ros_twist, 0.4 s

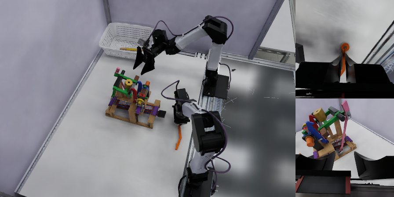R 406 -145 184, 52 85 -13, 84 -53 -12, 60. L 129 25 18, 10 -32 -94, -95 -30 0, 8. Camera 126 621 1074, 16 -55 -82, -96 -28 -1

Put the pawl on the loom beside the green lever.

right_twist: {linear: {x: 0.000, y: 0.000, z: 0.000}, angular: {x: 0.00, y: 0.00, z: 0.00}}
right_gripper: {position: 0.059}
left_twist: {linear: {x: 0.027, y: -0.002, z: 0.124}, angular: {x: -0.07, y: 0.15, z: 0.12}}
left_gripper: {position: 0.000}
